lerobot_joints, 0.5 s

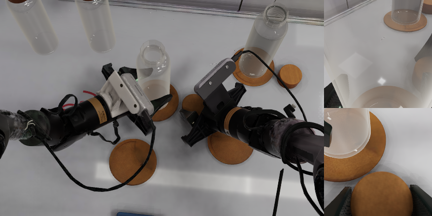R joints 21 119 -52 -53 -25 27, 388 -75 33, 45 55 -70, 77 -63 1, 48. L joints -27 125 -51 28 -53 -7, 408 6 75, 59 -73 -34, -78 -63 0, 62. Camera 68 -36 855, 35 3 -94, 9 -100 0
{"right_j1.pos": 21.1, "right_j2.pos": 118.8, "right_j3.pos": -51.6, "right_j4.pos": -52.5, "right_j5.pos": -24.9, "right_j6.pos": 27.1, "right_grip.pos": 48, "left_j1.pos": -26.6, "left_j2.pos": 125.1, "left_j3.pos": -51.0, "left_j4.pos": 27.7, "left_j5.pos": -53.5, "left_j6.pos": -7.3, "left_grip.pos": 62}

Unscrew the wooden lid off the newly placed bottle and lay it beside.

{"right_j1.pos": 20.8, "right_j2.pos": 119.8, "right_j3.pos": -51.4, "right_j4.pos": -49.2, "right_j5.pos": -26.4, "right_j6.pos": 24.4, "right_grip.pos": 74, "left_j1.pos": -26.6, "left_j2.pos": 125.1, "left_j3.pos": -51.0, "left_j4.pos": 27.7, "left_j5.pos": -53.5, "left_j6.pos": -7.3, "left_grip.pos": 45}
